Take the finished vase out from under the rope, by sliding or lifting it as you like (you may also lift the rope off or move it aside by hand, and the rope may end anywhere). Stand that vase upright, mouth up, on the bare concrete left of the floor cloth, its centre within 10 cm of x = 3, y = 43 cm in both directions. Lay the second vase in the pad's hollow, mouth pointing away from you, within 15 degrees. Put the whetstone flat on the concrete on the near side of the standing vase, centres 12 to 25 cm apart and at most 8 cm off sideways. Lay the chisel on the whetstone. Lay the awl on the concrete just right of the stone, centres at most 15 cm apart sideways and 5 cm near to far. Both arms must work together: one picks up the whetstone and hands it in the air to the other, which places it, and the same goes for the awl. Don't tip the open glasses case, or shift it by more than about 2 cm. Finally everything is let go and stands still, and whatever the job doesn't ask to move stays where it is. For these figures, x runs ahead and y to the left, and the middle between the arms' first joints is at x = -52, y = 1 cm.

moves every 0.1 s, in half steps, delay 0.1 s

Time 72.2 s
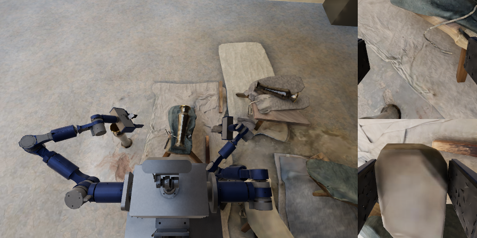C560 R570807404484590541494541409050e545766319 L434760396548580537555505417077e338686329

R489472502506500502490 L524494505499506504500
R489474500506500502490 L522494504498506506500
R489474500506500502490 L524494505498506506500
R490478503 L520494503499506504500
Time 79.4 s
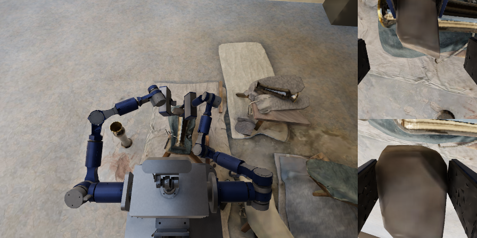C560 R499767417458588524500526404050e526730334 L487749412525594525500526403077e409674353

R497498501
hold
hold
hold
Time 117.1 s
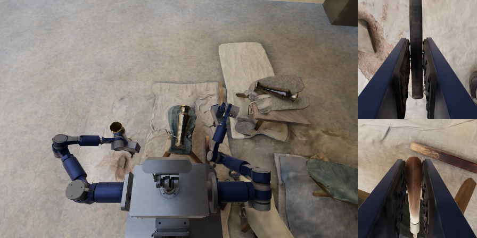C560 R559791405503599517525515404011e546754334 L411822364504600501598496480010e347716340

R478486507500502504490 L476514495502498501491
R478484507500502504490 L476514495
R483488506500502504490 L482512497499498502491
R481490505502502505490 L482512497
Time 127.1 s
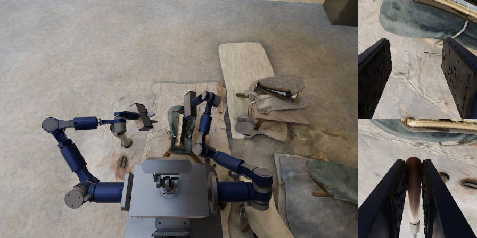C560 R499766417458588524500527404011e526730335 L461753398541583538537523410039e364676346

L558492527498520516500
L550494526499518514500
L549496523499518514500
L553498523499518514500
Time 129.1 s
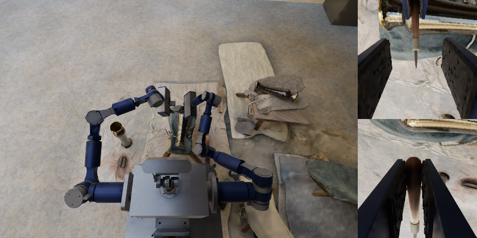C560 R499766417458588524500527404011e526730335 L486750412528593525500526404039e405678355

hold
L503514503
L510526506
L513534510500498500500
L512536509
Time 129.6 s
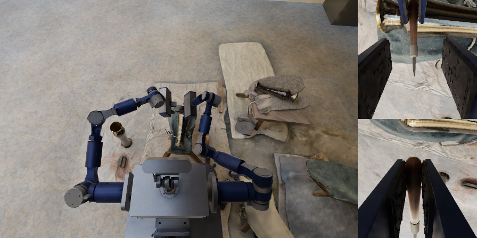C560 R499766417458588524500527404011e526730335 L489754413529592525500526403039e406680355

L510530506
L508524507
L507520505
L504510501
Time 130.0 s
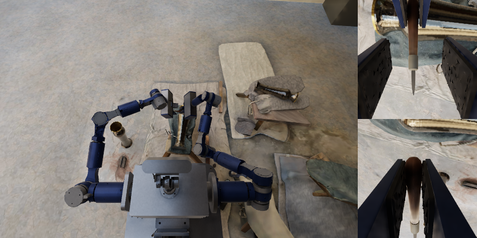C560 R499766417458588524500527404011e526730335 L490759414529593525501526403039e409683356

L503508503
L505510504
L504510501
L503508503
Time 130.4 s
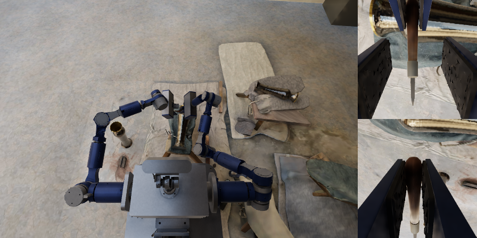C560 R499766417458588524500527404011e526730335 L491761415529593525501526403039e410684356

L503508503
L504508501
L502506501
L502504501
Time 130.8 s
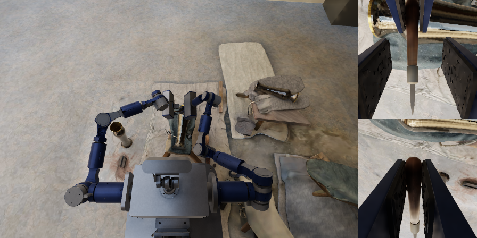C560 R499766417458588524500527404011e526730335 L492763415529593525501526403039e411685356

L501502503501498498460
L500502500501498498460
L500500500500500500485
L500500500500500500492
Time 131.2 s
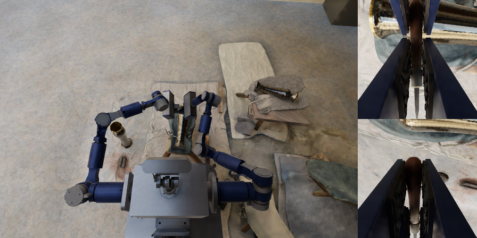C560 R498767417458588524501526404011e526730335 L492763416529592526501527404008e410686357

L501502498500500500492
L499500502500500500492
hold
hold
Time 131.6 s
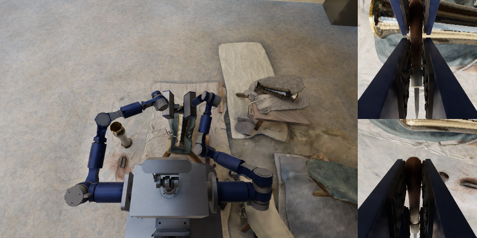C560 R498767417458588524501526404011e526730335 L492763416529592526501527404008e410686357

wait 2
R500500500500500500526
R500500500500500500526
R501500498500500500511
hold
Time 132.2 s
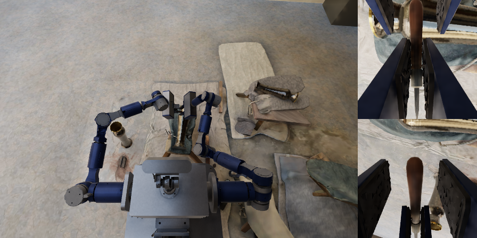C560 R499766417458587524500527404036e526730335 L492763416529592526501526404008e410686357

hold
hold
R509494499
R520486497
R523484496
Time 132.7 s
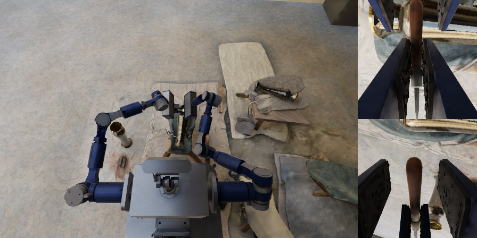C560 R500765416458588524500526404036e526730335 L492763416529592526501526404008e410686357

R523484496
R514490497
R504496500
hold
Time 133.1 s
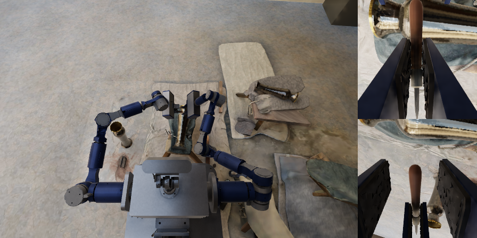C560 R504763416458588524500526404036e527729336 L492763416529592526501526404008e410686357

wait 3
L491502495498498499492
L485504490499496497492
L467508479500494494492
L451512470499492491492
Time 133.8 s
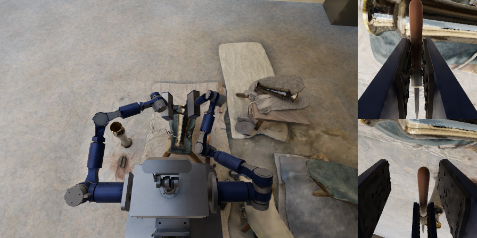C560 R504763416458588524500527404036e527729336 L489765412531592525504525403008e404684357

L447516466498490493492
L445516466498490493492
L453512473498492493492
L453510473499490491492
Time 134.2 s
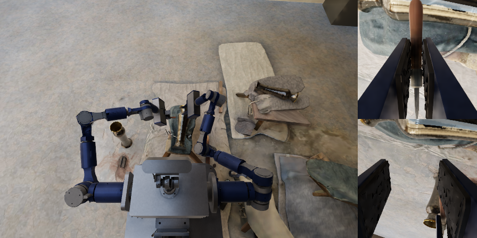C560 R504763416458588524500527404036e527729336 L477768406534590526513523404008e388682356

L445512470497488490492
L453512471498492493492
L453512471499492491492
L446514468499490491492
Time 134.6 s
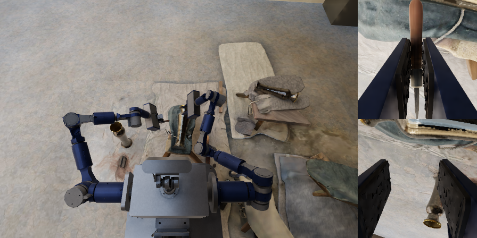C560 R504763416458588524500527404036e527729336 L467771399538588528521521405008e373682353

L453512473498492493492
L455512472498492493492
L447516466499490491492
L452512475499490491492
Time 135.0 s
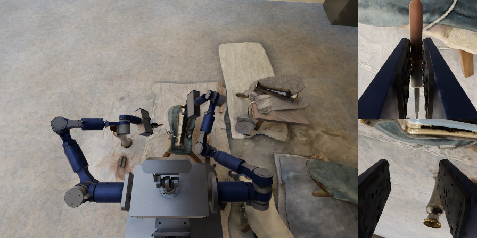C560 R504763416458588524500527404036e527729336 L456774392541586530529519406008e360686347

L452518475498488493492
L448526469498486493492
L458522475498488493492
L461528479498482493492
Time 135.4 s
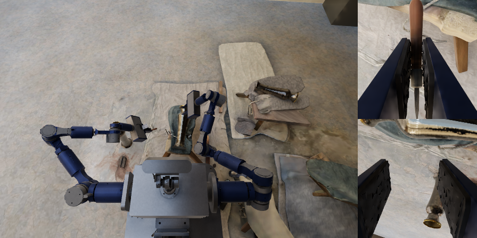C560 R504763416458588524500527404036e527729336 L446778386543584533539515409008e347694341

L456538476496476494492
L463534479498482495492
L466538483498482495492
L460548480496476494492
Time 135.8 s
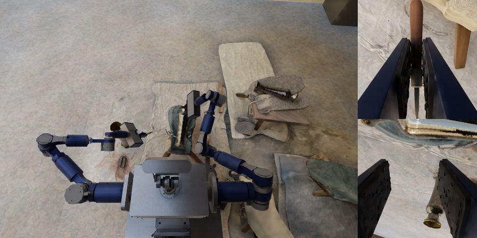C560 R504763416458588524500527404036e527729336 L438786381541583537553511416008e339705334

L467542481497478497492
L467542481497478497492
L462550477496474494492
L467542481497478497492
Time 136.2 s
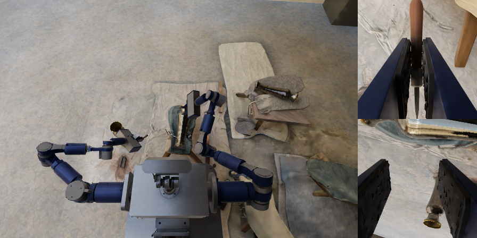C560 R504763416458588524500527404036e527729336 L430795378537582543569507428008e334715327

L467542481499478497492
L461550479498474495492
L467542481497480497492
L466544478495480496492
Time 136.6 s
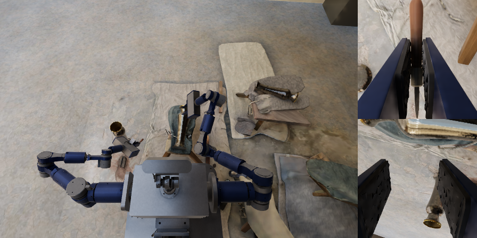C560 R504763416458588524500527404036e527729336 L423805372531583547580504440008e331724319

L461548479496474494492
L469540481497478497492
L467542479497478497492
L462548477498474495492
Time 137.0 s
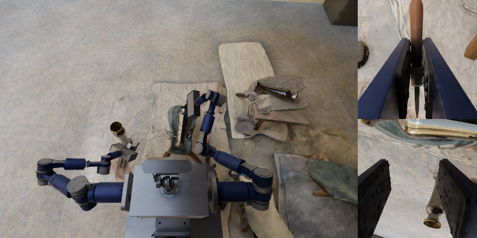C560 R504763416458588524500527404036e527729336 L416813370526582551590499456008e329730312

L467542479497480497492
L470546482499482497492
L466556483499480497492
L473544485499484497492
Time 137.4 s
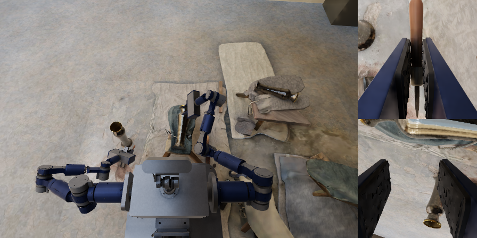C560 R504763416458588524500527404036e527729336 L408824366519582554596497472008e329734306

L478548489503488499492
L478560491504488500492
L484550492502490501492
L488554493504492501492
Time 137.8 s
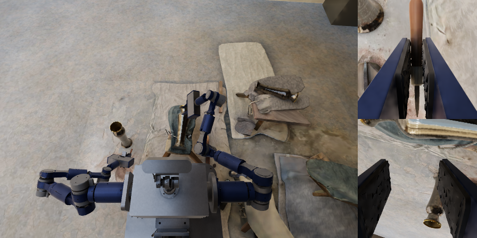C560 R504763416458588524500527404036e527729336 L403835363514582556598497480008e330739303

L486562497506492502492
L486554497504494501492e517524507
L487556495504494501492
L484564498506494502492
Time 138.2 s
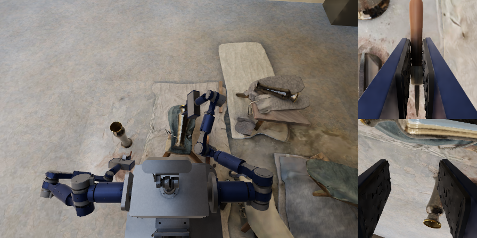C560 R504763416458588524500527404036e527729336 L400847364510579560599498487008e334746303

L491554496506494502492
L491556496504496501492
L493560497502496501492
L493556497504496501492
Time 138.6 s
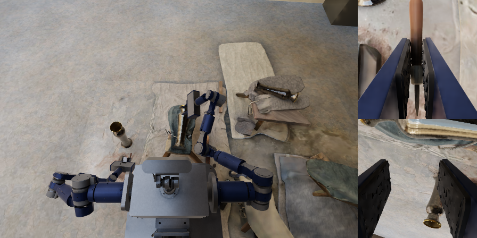C560 R504763416458588524500527404036e527729336 L397860364506577563600500491008e339752304

L496546499
L501536498
L503528499
L500522500
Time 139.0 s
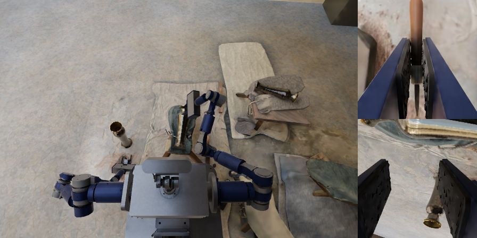C560 R504763416458588524500527404036e527729336 L397868363505576564600500492008e343757304

L500518500
L501510498
L501508498
L500510500
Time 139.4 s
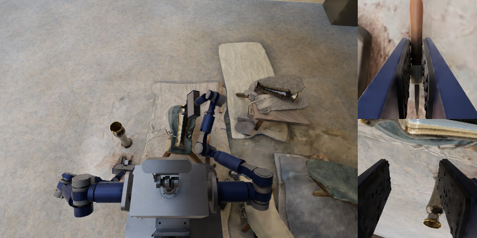C560 R504763416458588524500527404036e527729336 L397871363505576564600500492008e345758304

L500510500e508502512
L500510500e506502511
L501508503
L502506501
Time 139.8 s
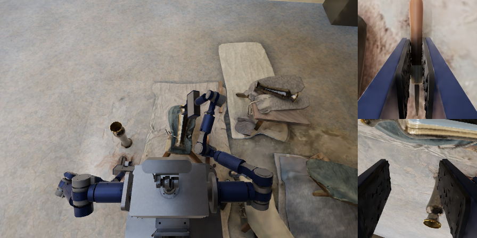C560 R504763416458588524500527404036e527729336 L397874362505577564600500491008e346759305

L500506500
L500504500
hold
hold
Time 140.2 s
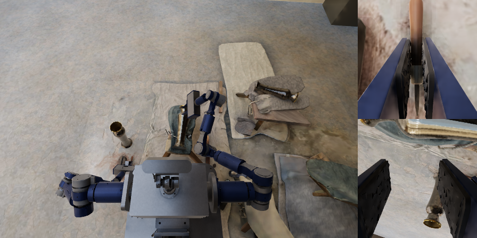C560 R504763416458588524500527404036e527729336 L397874362505577564600500491008e347759305

hold
hold
L500500500500500500514
L500500500500500500514
L500500500500500500506
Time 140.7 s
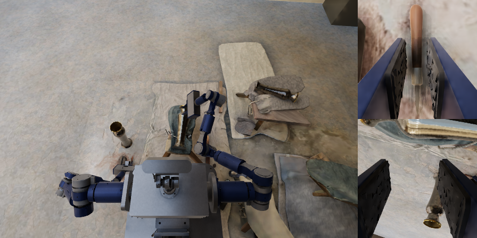C560 R504763416458588524500527404036e527729336 L397874362506577564600500491021e347759305

hold
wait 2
L500484496
L499466491
L501440481
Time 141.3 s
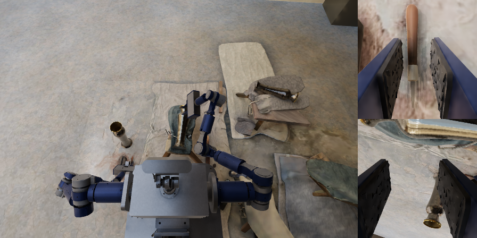C560 R504763416458588524500527404036e527729336 L397871361506577564600500491021e344757304

L501422470
L503422458
L506424451
L504444461
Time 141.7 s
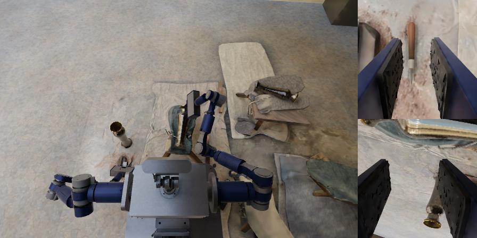C560 R504763416458588524500527404036e527729336 L399854353506577564600500491021e338752300

L502464473
L501482487
L499496497
hold
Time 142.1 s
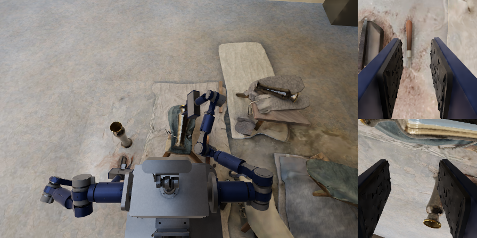C560 R504763416458588524500527404036e527729336 L399850349506577564600499491021e335749297

hold
hold
hold
hold
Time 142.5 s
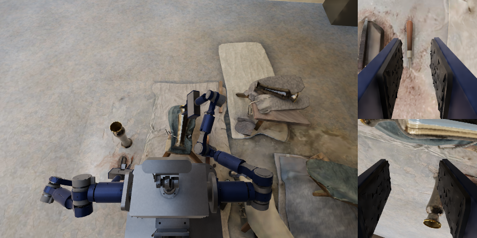C560 R504763416458588524500527404036e527729336 L399850349506577564600500491021e335749297

hold
hold
hold
hold
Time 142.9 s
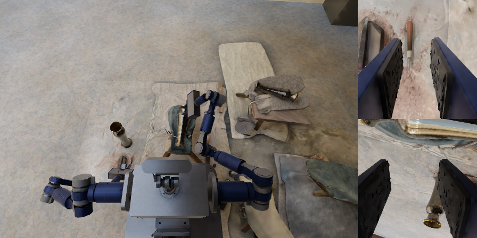C560 R504763416458588524500527404036e527729336 L399849349506577564600500491021e335749297

hold
hold
hold
hold
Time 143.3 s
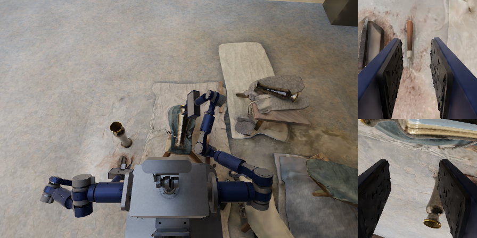C560 R504763416458588524500527404036e527729336 L399849349506577564600500491021e335749297

done
